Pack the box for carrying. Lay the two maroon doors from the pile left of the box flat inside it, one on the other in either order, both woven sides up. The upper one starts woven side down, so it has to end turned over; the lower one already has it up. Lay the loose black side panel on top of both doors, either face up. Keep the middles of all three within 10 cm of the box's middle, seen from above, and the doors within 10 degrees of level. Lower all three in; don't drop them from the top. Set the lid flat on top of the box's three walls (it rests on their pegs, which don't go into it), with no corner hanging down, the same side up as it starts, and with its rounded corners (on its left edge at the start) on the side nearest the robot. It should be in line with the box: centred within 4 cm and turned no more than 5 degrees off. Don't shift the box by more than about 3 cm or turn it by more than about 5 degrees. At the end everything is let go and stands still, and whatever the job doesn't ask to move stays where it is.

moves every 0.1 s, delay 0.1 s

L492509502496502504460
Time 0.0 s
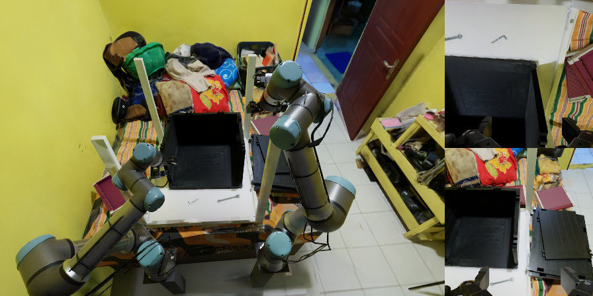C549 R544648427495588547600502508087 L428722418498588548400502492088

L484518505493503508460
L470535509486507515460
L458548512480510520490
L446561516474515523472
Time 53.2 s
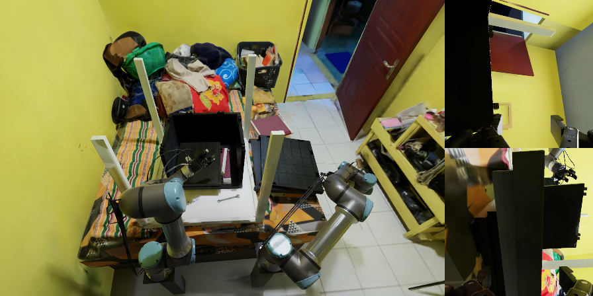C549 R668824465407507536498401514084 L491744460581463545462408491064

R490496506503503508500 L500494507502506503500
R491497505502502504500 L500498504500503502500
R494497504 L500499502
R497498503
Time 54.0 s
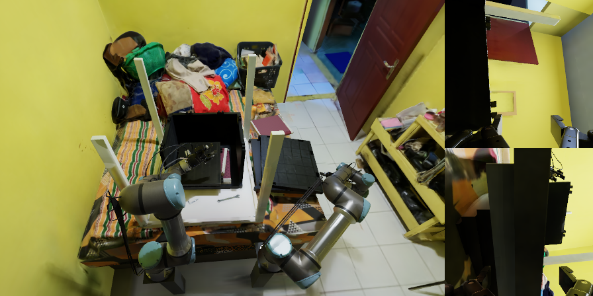C549 R666823467408497539507401510084 L491741462586465538466406492064

R500498501
R501498501
hold
hold
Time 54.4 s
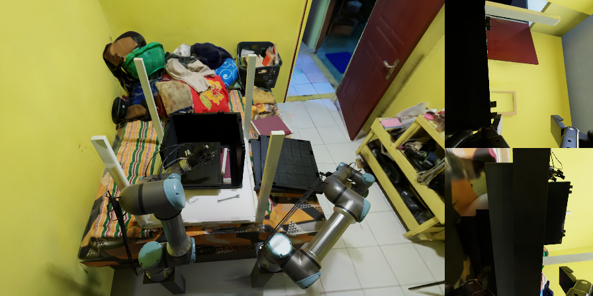C549 R666823467408497539507401510084 L491741462586465538466406492064

hold
hold
hold
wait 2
R495499500500500500460
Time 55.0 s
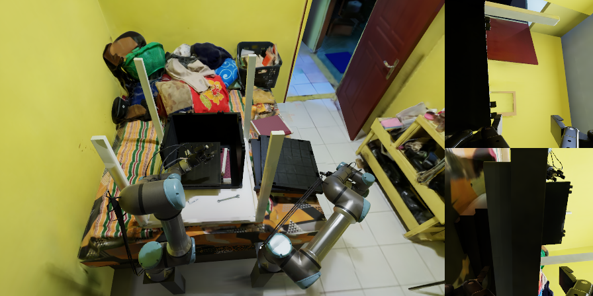C549 R666822467408497539507401510084 L491741462586465538465406492064

R490498501500500500460
R491498501500500500460
R492498501
R495498501500500500460
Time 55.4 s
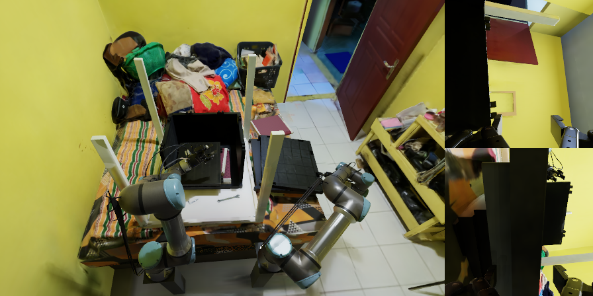C549 R664822467408497539507401510065 L491741462586465538465407492064

R497499500500500500460
R498487502500499498460
R499474503500499495460
R500454506499499492466
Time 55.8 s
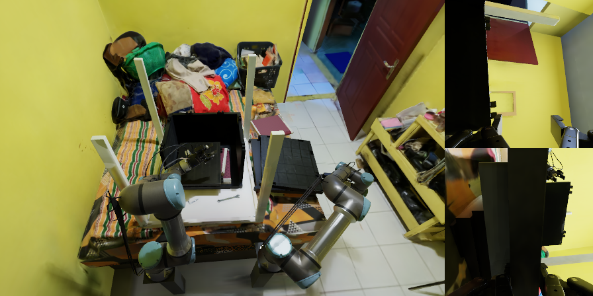C549 R664821467408498539507401510033 L491741462586465538465406492064

R501437507499499490469
R501419507500498488469
R500407507500498488469
R496398503503496488490
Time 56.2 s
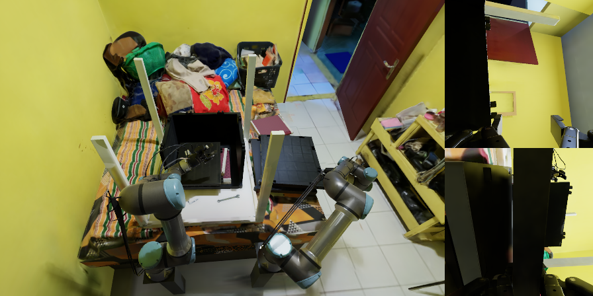C549 R664807469408505538499401511031 L491741462586465538465406492064

R493392499504495488490
R489390495506494489490
R485389491507494490490
R482387489507494491490
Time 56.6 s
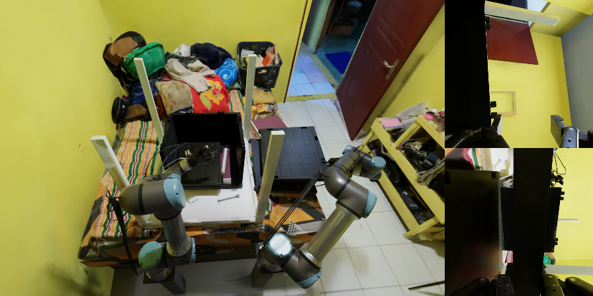C549 R663782469407513535489401507031 L491741462586465538465406492064

R479387487507494492490
R474387486506495493490
R471387485505495494490
R465388485502497495490
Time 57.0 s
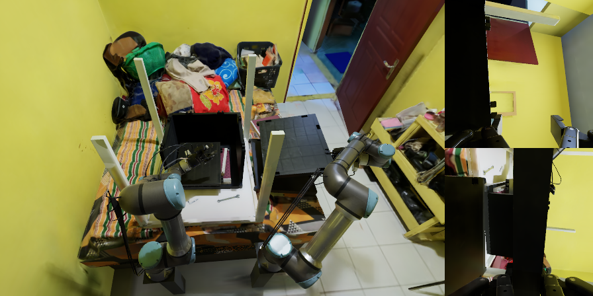C549 R658755466407517531482402501031 L491741462586465538465406492064

R460389485499498497490
R452393487496500500490
R444398489493501502490
R432410494493499503490
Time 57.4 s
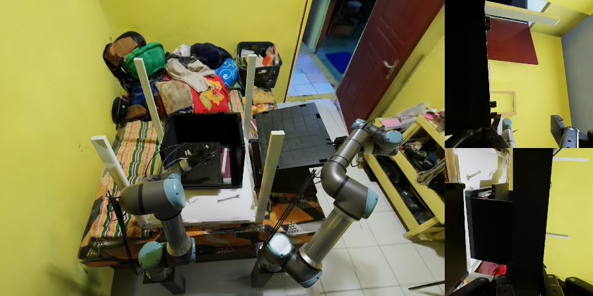C549 R649729463406520529479402501031 L491741462586465538465406492064

R422422497494496502490
R412440502496492500490
R406456505499488497490
R402471509502485495490
